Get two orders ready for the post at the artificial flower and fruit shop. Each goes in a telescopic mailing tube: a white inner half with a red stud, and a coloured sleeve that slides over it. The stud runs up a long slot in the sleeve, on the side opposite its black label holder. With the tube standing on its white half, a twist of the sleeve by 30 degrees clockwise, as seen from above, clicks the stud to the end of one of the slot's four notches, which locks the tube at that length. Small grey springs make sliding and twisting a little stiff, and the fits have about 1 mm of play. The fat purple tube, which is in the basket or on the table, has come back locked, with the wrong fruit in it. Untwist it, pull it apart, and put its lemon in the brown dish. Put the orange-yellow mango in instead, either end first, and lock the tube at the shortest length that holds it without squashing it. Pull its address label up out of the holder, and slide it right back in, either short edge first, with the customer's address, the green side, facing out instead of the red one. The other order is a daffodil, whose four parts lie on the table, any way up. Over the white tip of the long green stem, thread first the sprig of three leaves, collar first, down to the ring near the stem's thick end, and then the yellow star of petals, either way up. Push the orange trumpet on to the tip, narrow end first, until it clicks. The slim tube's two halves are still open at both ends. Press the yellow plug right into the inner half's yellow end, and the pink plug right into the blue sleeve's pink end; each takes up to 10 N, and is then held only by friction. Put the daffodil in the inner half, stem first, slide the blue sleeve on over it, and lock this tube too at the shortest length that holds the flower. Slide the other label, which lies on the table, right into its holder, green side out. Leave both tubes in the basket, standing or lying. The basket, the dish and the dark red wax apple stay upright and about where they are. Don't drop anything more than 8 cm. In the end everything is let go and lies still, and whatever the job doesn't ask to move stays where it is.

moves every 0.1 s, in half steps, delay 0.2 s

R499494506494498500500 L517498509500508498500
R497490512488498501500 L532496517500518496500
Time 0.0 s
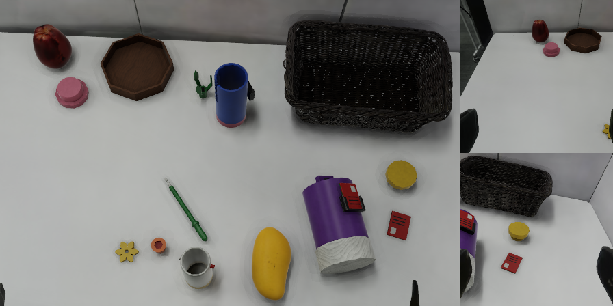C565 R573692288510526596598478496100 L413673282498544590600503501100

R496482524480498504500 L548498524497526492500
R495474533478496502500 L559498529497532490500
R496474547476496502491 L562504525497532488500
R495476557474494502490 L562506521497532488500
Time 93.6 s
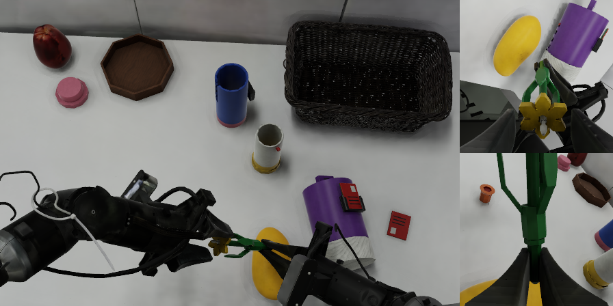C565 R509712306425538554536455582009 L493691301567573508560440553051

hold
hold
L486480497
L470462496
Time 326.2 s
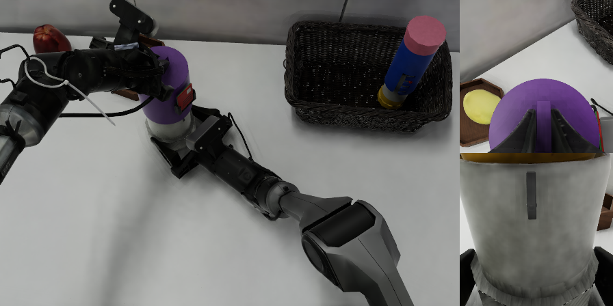C565 R468732370425513565565500576089 L470684370544571555578500437010

L509498491507500509491
L511494491509500509491
L511492491509500507491
L507496493506500505491
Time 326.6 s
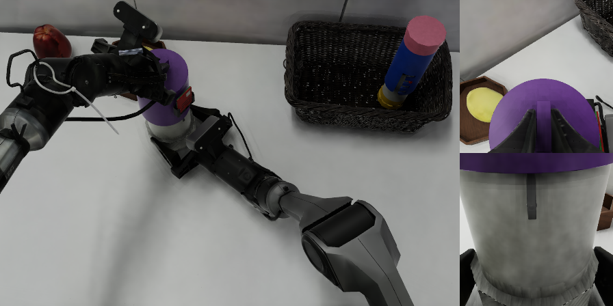C565 R468732370425513565565500576089 L471686369541572557578505437010

L506500496
L502500498
L498500500502502500491
L494502502
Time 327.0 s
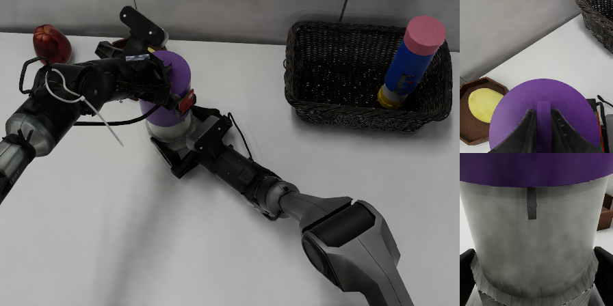C565 R468732370425513565565500576089 L471686369539571558578508438010

L492502505500502498491
L492500505
L494502504498500496491
L494504504496500496491
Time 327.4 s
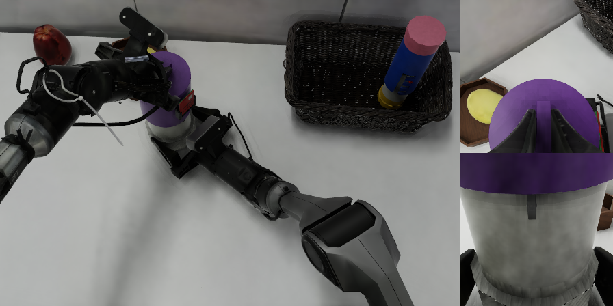C565 R468732370425513565565500576089 L471687369541571558577507437010

L494504504496500496491
L494502504496502496491
L494502504496502496491
L496502502
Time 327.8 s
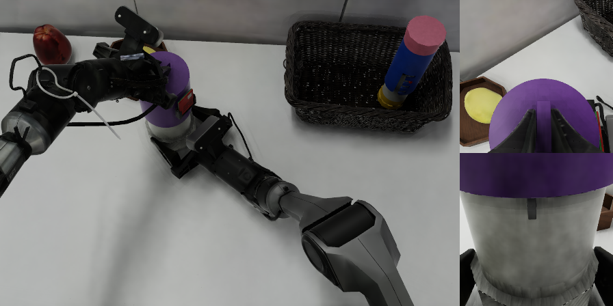C565 R468732370425513565565500576089 L470687370543571557578503438010

L496504502496502498491
L498508502
L498514502
L500516500
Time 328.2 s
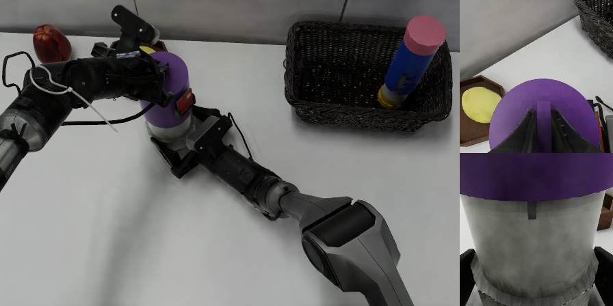C565 R468732370425513565565500576089 L470688370544571555578500438010

L500516500
L500516500
L500514500
L500514500
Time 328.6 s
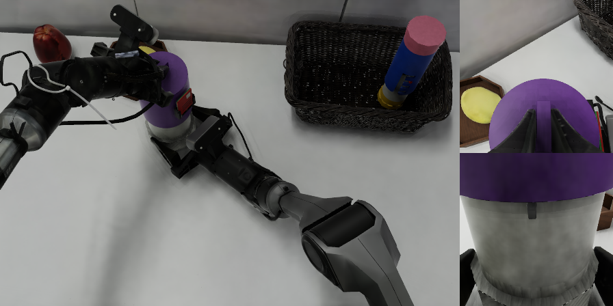C565 R468732370425513565565500576089 L470688370545570555578500437010

L500514500
L498512500
L498510500
L500506500
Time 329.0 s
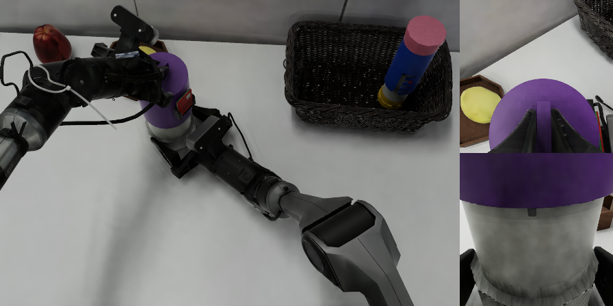C565 R468732370425513565565500576089 L470689370544571555578500437010

hold
hold
hold
L498504500500498500491
